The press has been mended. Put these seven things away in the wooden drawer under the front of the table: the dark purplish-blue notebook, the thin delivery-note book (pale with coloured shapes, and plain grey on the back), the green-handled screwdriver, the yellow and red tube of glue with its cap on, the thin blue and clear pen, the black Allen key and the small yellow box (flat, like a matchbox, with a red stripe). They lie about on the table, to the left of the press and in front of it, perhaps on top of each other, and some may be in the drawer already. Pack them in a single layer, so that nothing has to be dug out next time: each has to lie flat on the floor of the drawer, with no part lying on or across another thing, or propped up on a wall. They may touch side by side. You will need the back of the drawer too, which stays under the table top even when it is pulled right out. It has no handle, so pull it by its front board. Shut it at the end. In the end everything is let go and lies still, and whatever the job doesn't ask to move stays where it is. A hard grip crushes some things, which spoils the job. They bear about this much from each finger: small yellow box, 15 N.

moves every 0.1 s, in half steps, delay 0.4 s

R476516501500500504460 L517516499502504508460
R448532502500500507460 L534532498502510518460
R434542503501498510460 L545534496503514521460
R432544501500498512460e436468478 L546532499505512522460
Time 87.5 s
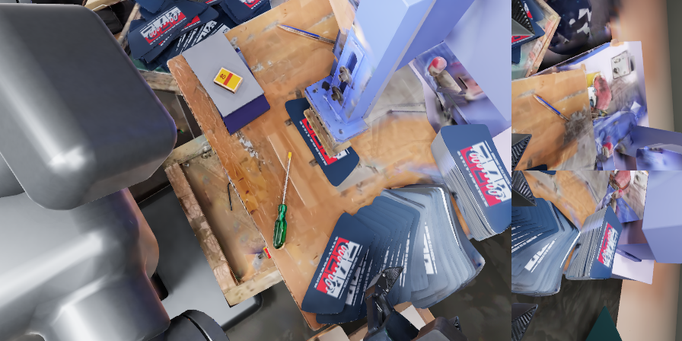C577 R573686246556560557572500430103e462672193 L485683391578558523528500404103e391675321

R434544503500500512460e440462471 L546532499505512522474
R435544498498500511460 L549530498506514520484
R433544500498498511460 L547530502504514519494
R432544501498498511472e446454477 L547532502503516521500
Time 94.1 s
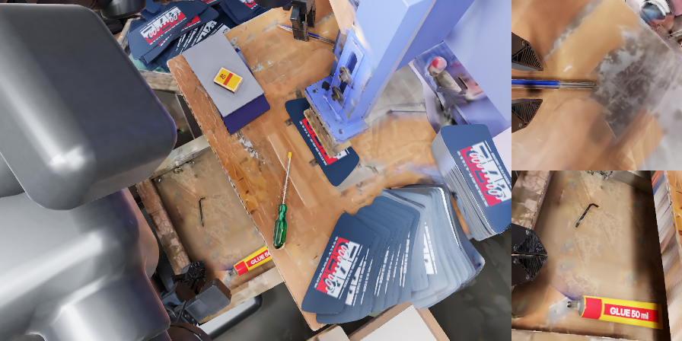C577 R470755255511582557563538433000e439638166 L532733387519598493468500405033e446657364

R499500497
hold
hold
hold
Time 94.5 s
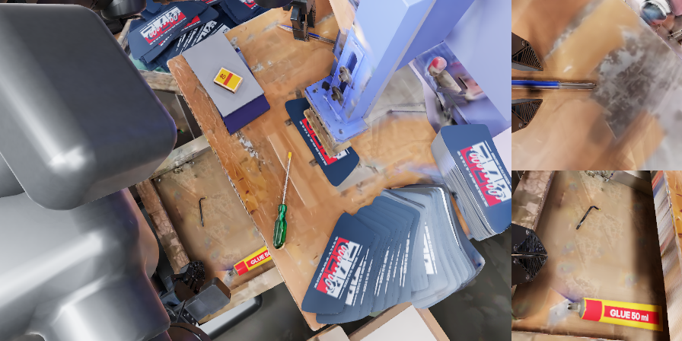C577 R470754255510582556563539433000e440637165 L532733387519598493468500405033e446657364

hold
R515476503498494496540 L508500498500500500467
R532452509495486492540 L515500495500500500467
R536448514497486491540 L517498492500500500477
R544452517495484490530 L510498495500500500491
R550454518493480488518 L503500499500500500491
R562450526495480485510 L501500503500500500491
R562452526494478487500
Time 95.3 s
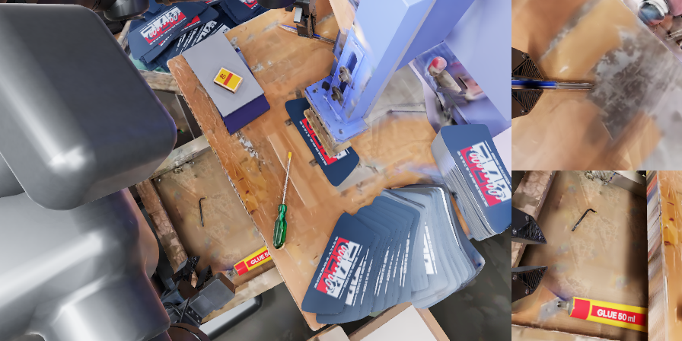C577 R474747256510583555569534436038e443637163 L534733386519598493468499405010e448657363

R564452527494478487500
R568452527495478485500e545540508
R565456528495478485500 L494472501
R570458531495476485500 L490446505
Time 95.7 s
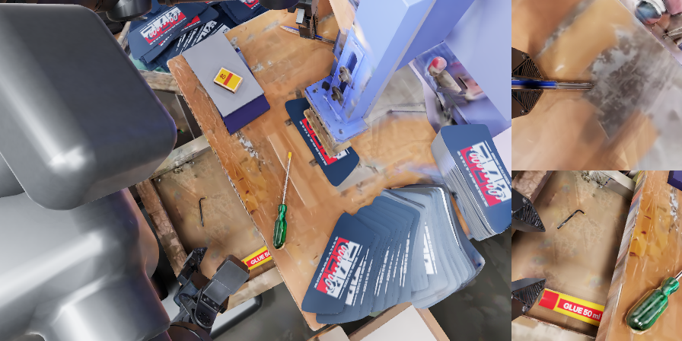C577 R481740258507586551579526444056e450639160 L534734386519598493468499405010e448656363

R563464529497478486500 L491444511
R567468529495478485500 L488442511
R564470530493474488500 L486436507
R563472531496478488500 L491444511
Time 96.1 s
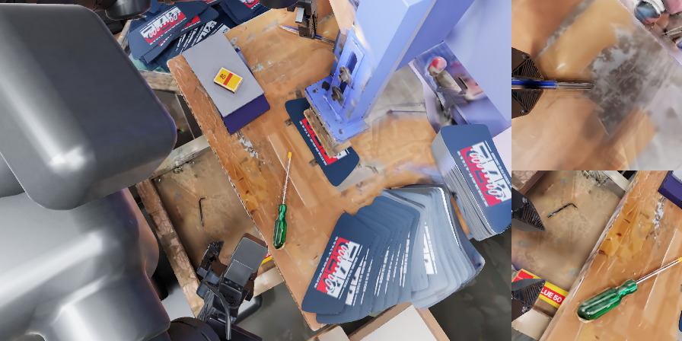C577 R492732262506588547589517457057e460647162 L533730386519598492468498405010e448656364

R566474531497478486500 L481448504504508500491
R563474529496472488500e617510528 L466444494504514500491
R560478525496478488500e605498522 L468454498504512500491e468488524
R539488513498490492500 L457480489506520502491e455496518
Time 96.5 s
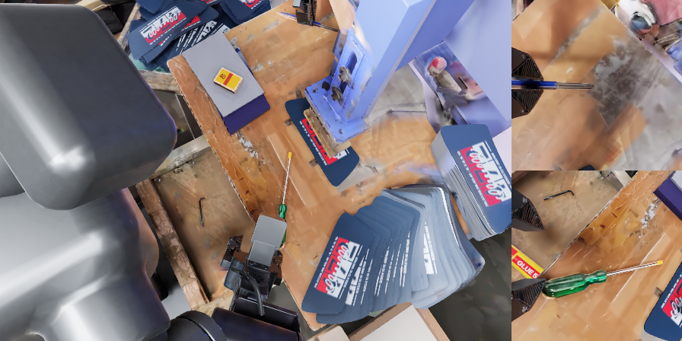C577 R504727265505590542596508472057e477656167 L531718387519598492468499405010e445652370

R515494507 L442500467505532503491
L453508477504522505491
L452514478504522505491
L445516467504532505491
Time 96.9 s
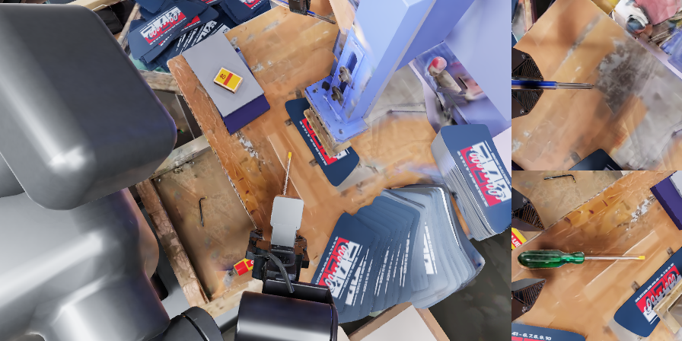C577 R515723270505591540599500487057e495658171 L525708385519598493458502409010e438649375

L455516478502522504491
Re519490496 L453516477502522504491
Re522488495 L444516469504532505491
R511502498 L431520463504538505491
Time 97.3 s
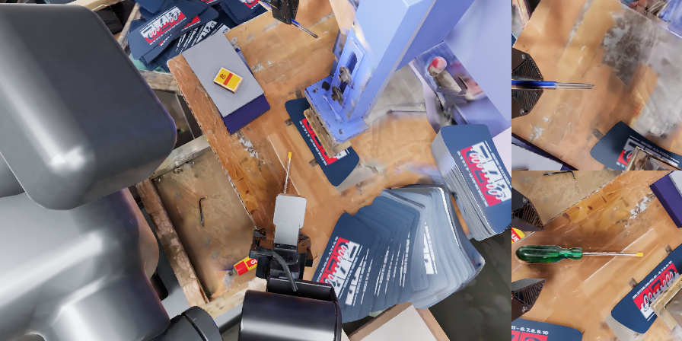C577 R515723270505591540599500487057e497657171 L516709379515599493440504420010e429648378

L430522462504538505491
L454514480501520506491
Re522486495 L456514479501520506491
Re528482494 L446514465502532504491
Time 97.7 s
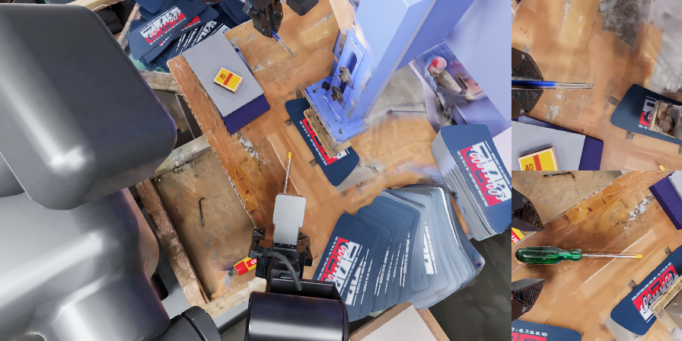C577 R515723270505591540599500487057e499656171 L508711374512599492426504432010e420648379

R507500497 L455514473502522504491
L455514473500522504491
L448514462499532502491
Re527482496 L457514475501520503491
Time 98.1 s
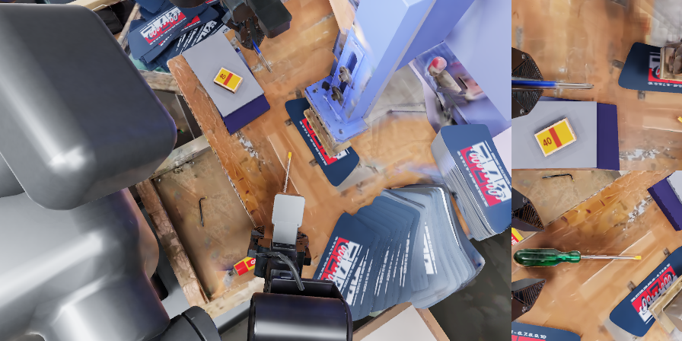C577 R515723270505591541599500487057e500655170 L497714367509599492412504452010e411644381

Re532478495 L456514472500520504491
R508502495 L452514457496532502491
L457512467498524503491
L457514467498520503491
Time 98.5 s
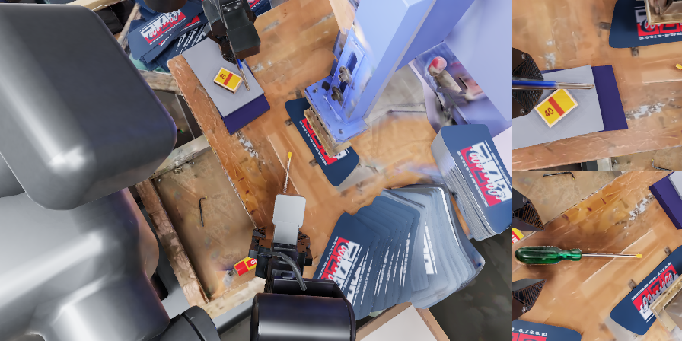C577 R514723271505591541599501487057e502654170 L489717361506599491406502467010e404641382

Re528478497 L455514452496528500491
Re531476496 L458512461494522501491
R508502495 L458512461494522501491
L458512451494528498491
